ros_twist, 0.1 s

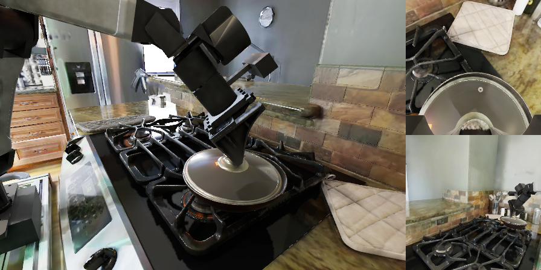R 422 -278 131, 55 -34 -76, -54 -84 -1, 41. Camera 167 -536 307, 53 77 -36, 82 -57 1

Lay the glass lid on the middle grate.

twist: {linear: {x: 0.017, y: -0.009, z: 0.097}, angular: {x: -0.03, y: -0.04, z: 0.00}}
gripper: {position: 0.000}
